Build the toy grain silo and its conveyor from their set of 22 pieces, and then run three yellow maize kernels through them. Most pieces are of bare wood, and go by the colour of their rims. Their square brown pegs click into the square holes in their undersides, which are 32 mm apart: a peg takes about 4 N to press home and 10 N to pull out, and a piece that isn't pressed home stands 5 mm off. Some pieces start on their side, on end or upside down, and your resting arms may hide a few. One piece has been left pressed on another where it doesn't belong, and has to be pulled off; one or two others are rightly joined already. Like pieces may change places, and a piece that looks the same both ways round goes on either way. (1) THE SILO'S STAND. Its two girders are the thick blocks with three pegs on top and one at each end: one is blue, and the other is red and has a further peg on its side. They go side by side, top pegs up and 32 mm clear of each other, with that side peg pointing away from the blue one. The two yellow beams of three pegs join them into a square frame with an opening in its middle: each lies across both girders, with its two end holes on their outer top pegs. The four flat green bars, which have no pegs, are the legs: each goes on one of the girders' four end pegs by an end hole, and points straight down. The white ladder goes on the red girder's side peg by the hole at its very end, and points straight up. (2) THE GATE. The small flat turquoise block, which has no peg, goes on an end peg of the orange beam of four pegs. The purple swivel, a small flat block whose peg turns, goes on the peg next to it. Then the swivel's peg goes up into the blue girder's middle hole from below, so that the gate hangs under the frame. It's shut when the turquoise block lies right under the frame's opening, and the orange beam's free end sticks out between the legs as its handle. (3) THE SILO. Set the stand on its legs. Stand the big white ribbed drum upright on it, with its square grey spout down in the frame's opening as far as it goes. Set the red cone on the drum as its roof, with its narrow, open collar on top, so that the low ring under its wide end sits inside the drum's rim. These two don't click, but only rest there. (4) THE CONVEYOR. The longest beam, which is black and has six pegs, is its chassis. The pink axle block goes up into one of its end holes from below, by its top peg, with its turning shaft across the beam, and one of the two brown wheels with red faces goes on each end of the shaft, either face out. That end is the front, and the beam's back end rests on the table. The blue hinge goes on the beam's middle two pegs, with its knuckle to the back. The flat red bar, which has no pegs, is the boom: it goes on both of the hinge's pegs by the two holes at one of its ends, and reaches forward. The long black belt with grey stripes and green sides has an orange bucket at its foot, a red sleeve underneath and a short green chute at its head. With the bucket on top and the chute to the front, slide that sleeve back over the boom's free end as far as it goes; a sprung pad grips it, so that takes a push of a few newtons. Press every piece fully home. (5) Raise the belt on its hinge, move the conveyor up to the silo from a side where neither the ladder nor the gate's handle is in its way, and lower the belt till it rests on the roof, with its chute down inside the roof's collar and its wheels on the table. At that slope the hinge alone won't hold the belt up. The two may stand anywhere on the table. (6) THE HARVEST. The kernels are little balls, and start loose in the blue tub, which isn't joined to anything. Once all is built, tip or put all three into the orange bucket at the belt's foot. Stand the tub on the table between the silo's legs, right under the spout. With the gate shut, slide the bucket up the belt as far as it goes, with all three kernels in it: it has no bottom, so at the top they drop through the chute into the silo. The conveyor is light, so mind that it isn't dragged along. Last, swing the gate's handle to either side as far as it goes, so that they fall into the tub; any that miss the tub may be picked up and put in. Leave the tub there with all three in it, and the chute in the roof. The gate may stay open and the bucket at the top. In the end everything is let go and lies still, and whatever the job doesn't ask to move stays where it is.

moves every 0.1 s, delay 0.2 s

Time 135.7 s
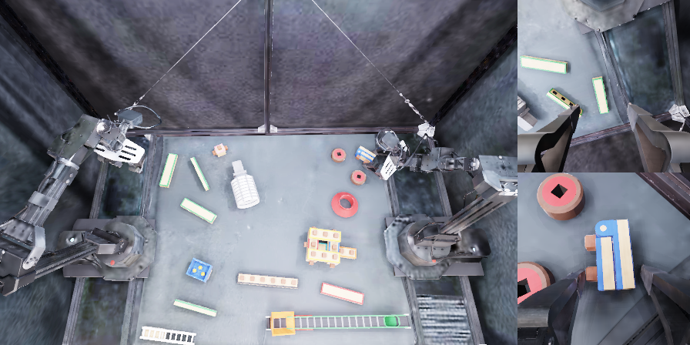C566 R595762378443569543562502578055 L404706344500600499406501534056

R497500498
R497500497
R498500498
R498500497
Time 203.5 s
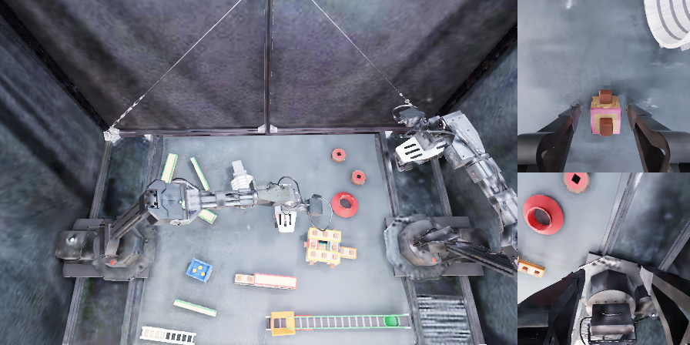C566 R605708345499600502594500535055 L513760323498600499500501600055

R489505490503483499500 L493454504501495497500
R490504490502485499500 L493458504501496497500
R491504491502486499500 L480470506500493498500
R492504492502487499500 L467481509500490500500
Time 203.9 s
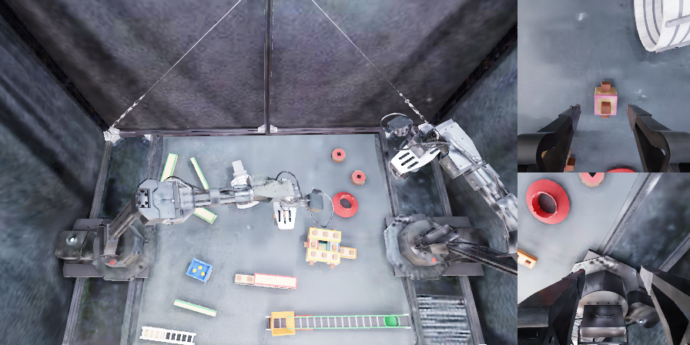C566 R600709342500600504584498554055 L511747323498600499497501600055

R490504491502485499500 L461483512500488500500
R493503493501489499500 L471487511500491500500
R493503493501489499500 L471486511500491499500
R492504492502488499500 L467485510501489499500
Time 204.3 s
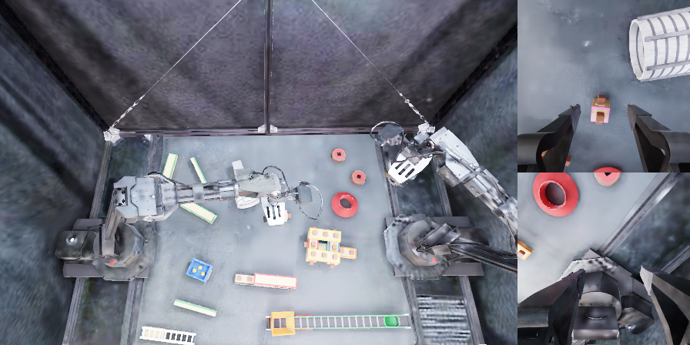C566 R598710339500600506575496566055 L503742324498600499488501599055

R490505491502485498500 L462482511501487498500
R493503493502489499500 L473486510501491499500
R493503494502489499500 L472488510500491499500
R493504492502488499500 L467487510500490500500
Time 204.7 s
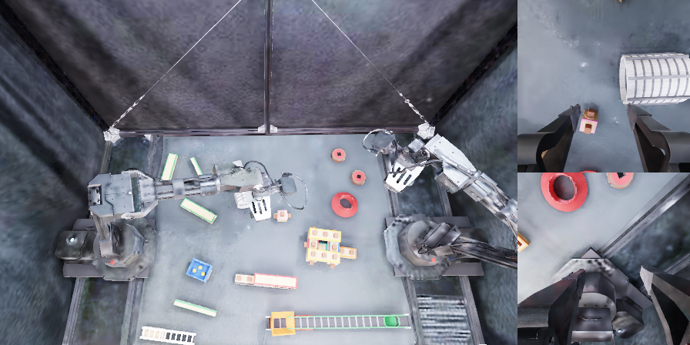C566 R594711336500600508564494577055 L491738326498600499475501597055

R490505491502485498500 L461485511500488500500
R493503494501490499500 L473489509501491500500
R493503494502490499500 L472490509501491500500
R493504493502488499500 L466489508500490500500
